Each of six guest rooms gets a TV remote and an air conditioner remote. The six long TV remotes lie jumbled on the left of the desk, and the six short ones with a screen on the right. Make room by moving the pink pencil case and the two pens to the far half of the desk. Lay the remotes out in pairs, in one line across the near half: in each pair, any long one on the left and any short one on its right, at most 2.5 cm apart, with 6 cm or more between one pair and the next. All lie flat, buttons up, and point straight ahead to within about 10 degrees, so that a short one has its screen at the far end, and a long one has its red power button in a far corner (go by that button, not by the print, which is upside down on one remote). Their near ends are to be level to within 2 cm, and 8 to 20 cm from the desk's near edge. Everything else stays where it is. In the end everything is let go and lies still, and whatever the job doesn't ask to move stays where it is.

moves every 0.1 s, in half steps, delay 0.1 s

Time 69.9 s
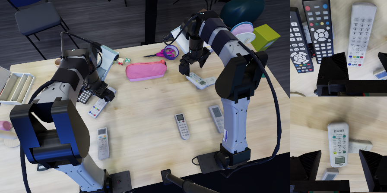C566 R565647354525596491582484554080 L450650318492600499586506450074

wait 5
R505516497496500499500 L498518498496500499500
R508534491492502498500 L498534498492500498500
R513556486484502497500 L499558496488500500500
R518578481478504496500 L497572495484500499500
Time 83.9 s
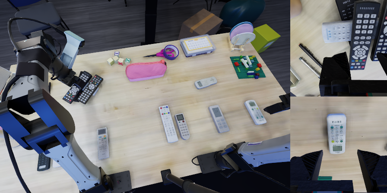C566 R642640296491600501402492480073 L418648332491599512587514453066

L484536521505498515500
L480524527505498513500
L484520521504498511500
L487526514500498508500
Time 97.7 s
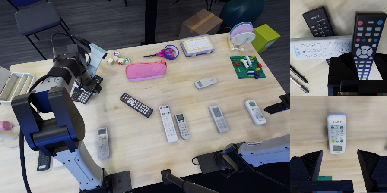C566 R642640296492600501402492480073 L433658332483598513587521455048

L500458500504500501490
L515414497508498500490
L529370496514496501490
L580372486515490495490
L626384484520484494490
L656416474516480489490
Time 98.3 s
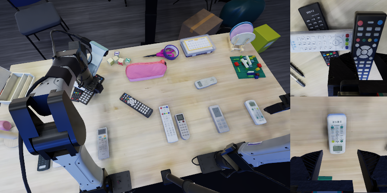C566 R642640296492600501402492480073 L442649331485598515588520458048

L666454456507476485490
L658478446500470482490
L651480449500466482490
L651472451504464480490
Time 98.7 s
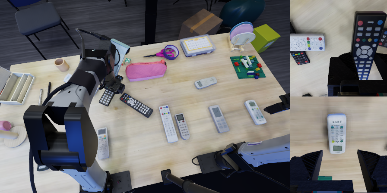C566 R642640296492600501402492480073 L469649324488599512592515464048

L656464454506464479490
L659462452506464479490
L658464454505464476490
L660466453503464476490
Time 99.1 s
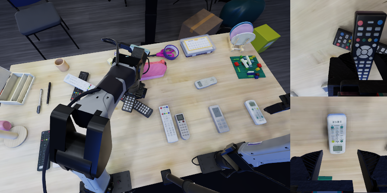C566 R642640296492600501402492480073 L494649317492599511596511475048

L660468457501464476490
L665470462499464475490
L668478466497464475490
L665488460492464478490
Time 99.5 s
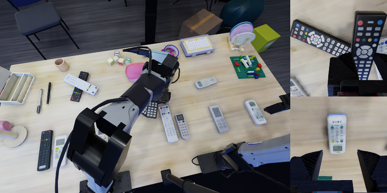C566 R642640296492600501402492480073 L520648311499599512599502488048

L662492455488466479490
L662488455488466479490
L660486455488466479490
L659486452488466479490
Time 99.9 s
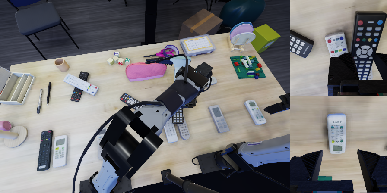C566 R642640296492600501402492480074 L547650305507599509600493501048

L657488448486468481490
L639518450482470488490
L617546454481474494490
L564562464481480502490
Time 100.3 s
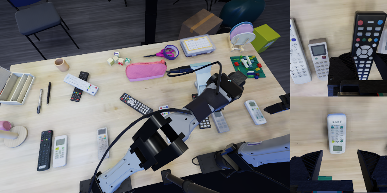C566 R642640296492600501402492480074 L573653300514599508598485513048

L522560474482486507490
L500532482487492505490
L502504492492494498490
L506488499497498495490
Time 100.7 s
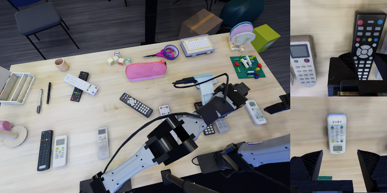C566 R642640296492600501402492480074 L575664296508600502598491518048

L506488499497498495490
L506488499
L506488499
L506488499
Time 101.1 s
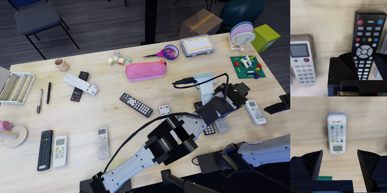C566 R642640296492600501402492480074 L575664296508600502598491519048

L506488499
L506488499
L504490499
L498496498
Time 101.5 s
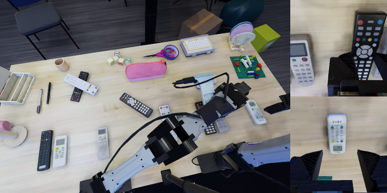C566 R642640296492600501402492480074 L577663296511599502598489519048

L495500497
L494500499
L496500499
hold
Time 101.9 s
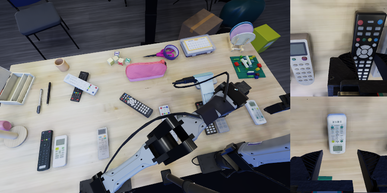C566 R642640296492600501402492480074 L576663296510599501598490519048

hold
hold
hold
L502500502500500500514
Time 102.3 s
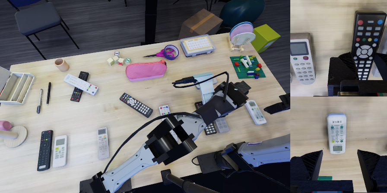C566 R642640296492600501402492480074 L576663296510599501598490519048

L502500502500500500508
L500502500500500500507
L496506497
L495508497
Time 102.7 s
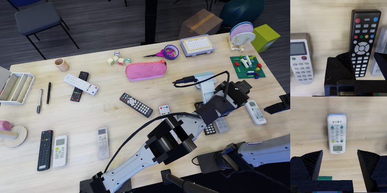C566 R642640296492600501402492480074 L577662297511599502597489519056

L495508497
L495506497
R495502505502494498500 L498492500500500498500
R489502512502488498500 L504476503503500495500
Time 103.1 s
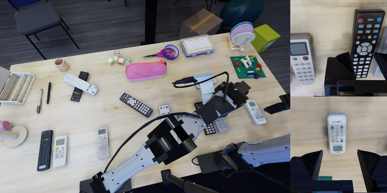C566 R642640296492600501402492480074 L576663296509600500598491519056

R472506529504472499500 L507446505506500489500
R457508542507458497500 L516410511512500482500
R442514558507444497500 L520380514517500477500
R434516566509434496500 L521354516520500471500
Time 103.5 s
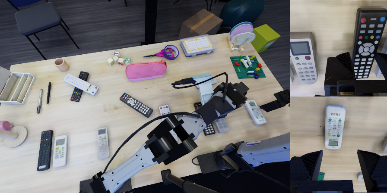C566 R637640302493600501407494463074 L575662295510600500598490520056

R430516574509428496505 L487354522518492473500
R430516574509426496505 L452370527515484476500
R434516574509426494500 L403412536509470484505
R434520574509426494500 L380442547509462487505
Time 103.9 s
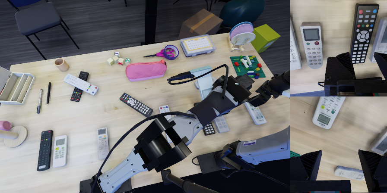C566 R625641315495600503428499431078 L566648296514599503596486526058

R436524575507426493500 L371464552508458489508
R436528575505426495500 L375470554510458490505
R440532578504424493500 L377472553510458490507
R442532584504424491500 L375470552512458492505
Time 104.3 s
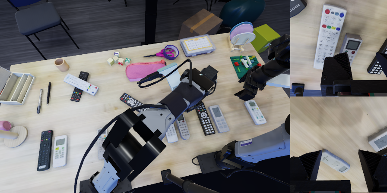C566 R612643326496600506460504409078 L539650301509600501587491549067

R443528591504424489505 L371472552514458493507
R445524591504424489505 L367474551513460496505
R451526584504430489500 L362478548515460499507
R456526575502434488500 L359480551514460501505
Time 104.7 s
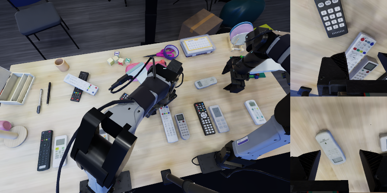C566 R600644339498600508498508400082 L514651306507600502572493569075

R465526560502444488500 L369482545516464503505
R473524554502452490500 L381482545518468504500
R484524540500466492500 L415478538518480504500
R493522533500476492500 L440474533517488506500
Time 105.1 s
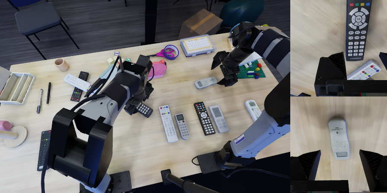C566 R594645346499600509523509403082 L493653309506600501556495583079

R501522525499486494500 L470472529519496506500
R503522517499490496500 L485470524517502506500
R505520515499494496500 L492470521518504504500
R505520515 L492470521518504504500
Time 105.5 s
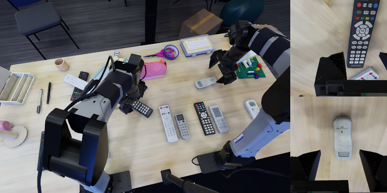C566 R593646347500600509528509404082 L491653310506600502553495584079

R505520515 L492470519517504506500
R503520515 L492470519517504506500
R502520511 L493472517515504505500
R503512507 L496484511509502504500
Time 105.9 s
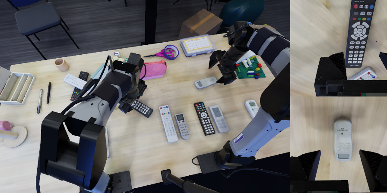C566 R594648348501600508529507405082 L490650312505600508554491584079

R503504507 L499496506
R501500504
L502504500
L502504500
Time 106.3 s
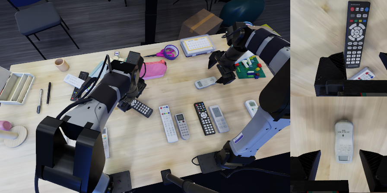C566 R594648349502600508530507405082 L489649313503599510554490583079

L502504500
L502504500
L502504500
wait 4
R491512492494500509500 L500522500496500499500
R485526485488498518500 L500538502492500500500
R478552479482498527500 L500562500485500503500
R466570475477496532500 L503580495481502504500
R474568476478498528500 L505572495483502503500
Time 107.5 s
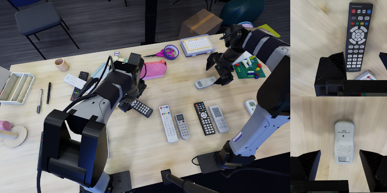C566 R592655348496600502531503405082 L489656313502600504554495584079

R479558482482500521500 L505556497487502502500
R484534489489500516500 L505536497492502500500
R487518493495502513500 L505526497494502501500
R491504496498502512500 L505516497
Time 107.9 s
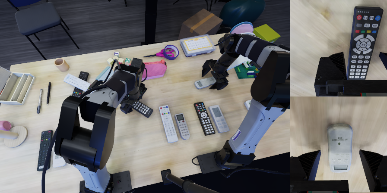C566 R591663346491599494532497405082 L489663313500600500554500584079

R491500496500502510500 L505510497
R493500495498502510500 L503508495
R493500495498502510500 L503506496
R491500492498502510500 L503508495
R491500492498502510500 L503506495
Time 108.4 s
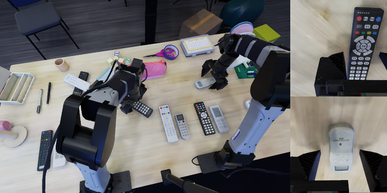C566 R590663347491599494532498405082 L489664313500600500554500584079

R493500493498502508500 L503506495
R497500493497502505500 L503504496
R498500491 L505502497
R498500491 L504500499
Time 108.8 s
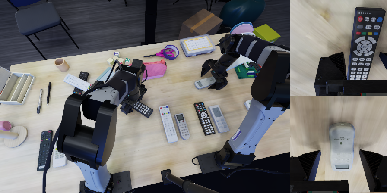C566 R590663347487599495531499405082 L489665313500600498555501584079

R500502492
R500502492
R500502492
R500502492
R500502492498500500460 L500498500500500498460
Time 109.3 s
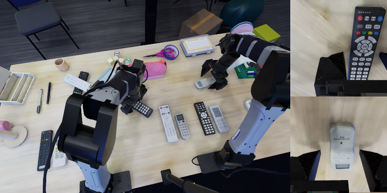C566 R589663347487599495531499405082 L489665313500600499555501583079

R500502492498500500460 L500498498500500498460
R499502494498500500460 L500498498498500500460
R501500494498500500460 L500498498498500500460
R499502494498500500460 L500498498500500500460
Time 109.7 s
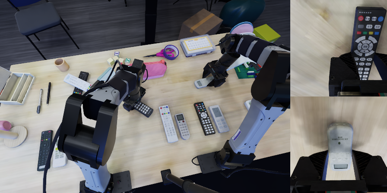C566 R589663347487599495531499405048 L489665313500600499555501583046

R501500494498500500460 L499498496500498500460
R499478494500500500490 L499492496
R499454494504500501490 L499488496
R489412485510482500490 L501470496
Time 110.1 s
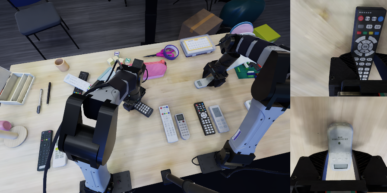C566 R589663346487599494531498405048 L489665313500600499555501583046

R476372477519464498490 L499452496500500498490
R452378466527428499490 L498426498504500499490
R432404454529398498490 L497408495507500497490
R415448438525376497490 L476406479507508497490
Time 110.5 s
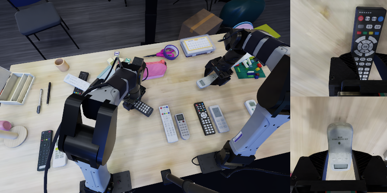C566 R585650341488599499554506416048 L489660313500600497555503583046

R413476438521366496490 L456412465507516497490
R418480449525364495490 L441436449504524499490
R421472468533364498490 L426466434500528500490
R419468478539362500490 L421488425496532501490
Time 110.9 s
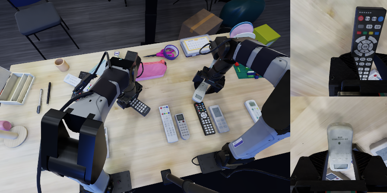C566 R570651325490599490594507467048 L483650309501600501563499578046

R420468482541362500490 L425492428496536501490
R420472480541362500490 L429488435500536500490
R420474480539364498490 L431486439504538499490
R418474480539364500490 L431488439504538499490
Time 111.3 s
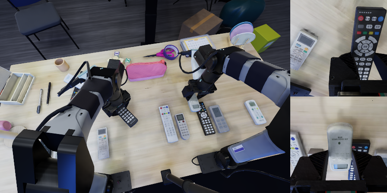C566 R556650314493599492593510535048 L471651298500600497573502568046

R416474481537364499490 L432490441504538499490
R416476479536364501490 L433492446504540499490
R415476479535364501490 L434492444504540499490
R411476476535364501490 L434494444504540499490
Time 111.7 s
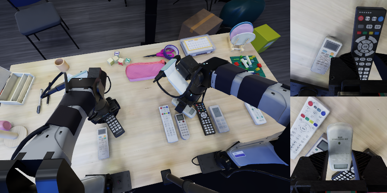C566 R544650303497600495549506587048 L459650290500600497583502556046

R409476476532366502490 L434494442504540499490
R407476473530366504490 L437496440504540501490
R405476473530366504490 L437496438504542501490
R404476470528366504490 L437498438502542500490
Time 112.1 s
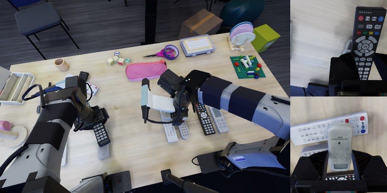C566 R532650292501600499482501598048 L448650281500600497591501542046

R398476471526366503490 L435500438502542500490
R393476472524366503490 L446520444500540500490
R387478473522366502490 L457540449500536502490
R388480467520366500490 L477552471504528503490
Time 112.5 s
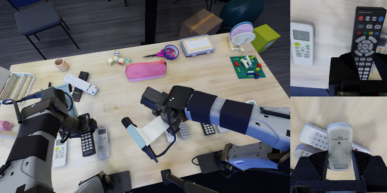C566 R521650281502600504424498564048 L439653272502600495596500528046

R389480463518366500490 L485554493507520505490
R395502463516370499490 L490544510511512506490
R402526462515374497490 L489538516511506508490
R429548480512412500490 L489532514509502506490
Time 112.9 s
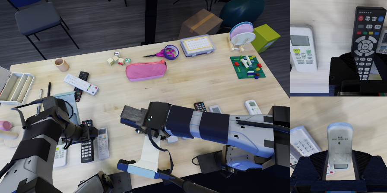C566 R509653272502600508400502504048 L438659270502600495598499521046

R441556500513446507490 L492528511507500505490
R450538514511474515490 L493522507505500505490
R460526518511488515490 L495518505505500505490
R462510515509492514490 L495516503
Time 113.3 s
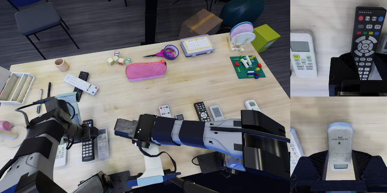C566 R506661269503600509402504482048 L438662270501600496598500520046

R464502515509496514490 L496512501
R469498512508496512490 L496512501
R471496513508498510490 L496510501
R473496511508498510490 L496510499
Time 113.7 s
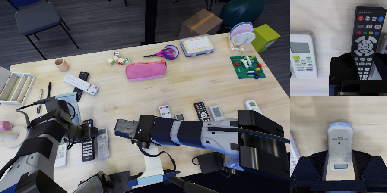C566 R505662270501600509402502481048 L438663271500600497598500520046

R473496511508498510490 L496508499
R476496509507498507490 L498504502
R482496507505498505490 L497500504
R489498504 L497498504
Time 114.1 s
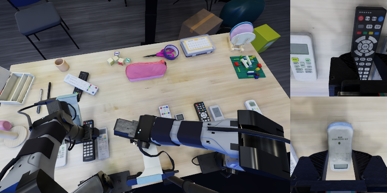C566 R503662271498599512402500481048 L438664271500600498598500520046

R491496502
R494496501
R494496499
R496496499
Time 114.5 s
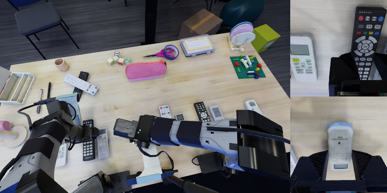C566 R502662272497599513402500481048 L438664271500600498598500520046

R496496499
R496496499
R496496499
hold
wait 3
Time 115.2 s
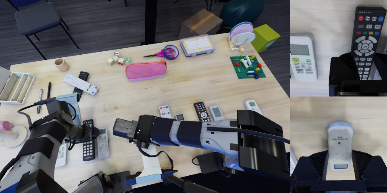C566 R502662272496599513402499481048 L438664271500600498598500520046

R502500498498500500514 L500498500500500500514
R502500498498500500507 L500498500500500500507
R502500498498500500506 L500498502500500500507
hold
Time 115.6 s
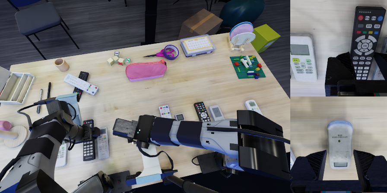C566 R502662272496599513402499481055 L438664271500600498598501520053

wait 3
R502486500 L500492500
R502470498 L500484500
R502436498 L500460500
R511406496 L498438502
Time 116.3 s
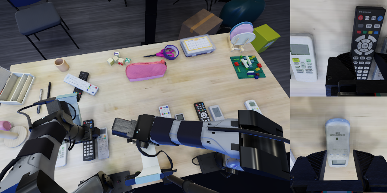C566 R500659272495599513402498480055 L438663271500600498598500520053

R539394510498526500500 L497416504
R571394522496552501500 L500408498498502500500
R606420540491586502500 L502422513496524501500
R622448555489610506500 L500436533495546503500
